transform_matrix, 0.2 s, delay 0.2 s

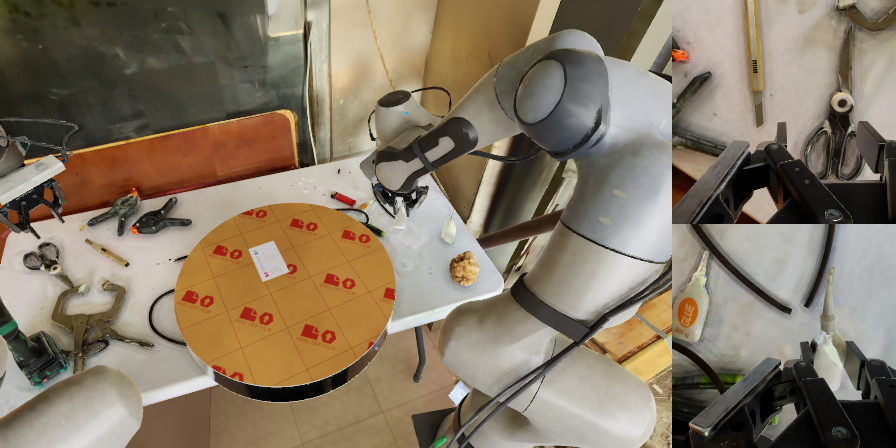R 563 -318 66, 2 -17 -98, -48 -86 14, 31. L 596 533 120, -10 -10 -99, -73 68 1, 57. Camera -187 -10 865, 67 -12 -73, -17 -99 0
right matrix: 0.875 -0.484 0.025 0.563 -0.473 -0.864 -0.174 -0.318 0.106 0.141 -0.984 0.066; gripper: 0.031
left matrix: -0.676 -0.730 -0.101 0.596 -0.724 0.683 -0.097 0.533 0.140 0.008 -0.990 0.120; gripper: 0.057

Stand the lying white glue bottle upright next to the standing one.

right matrix: 0.693 -0.716 0.082 0.578 -0.620 -0.651 -0.438 -0.349 0.367 0.253 -0.895 0.084; gripper: 0.000
left gripper: 0.056
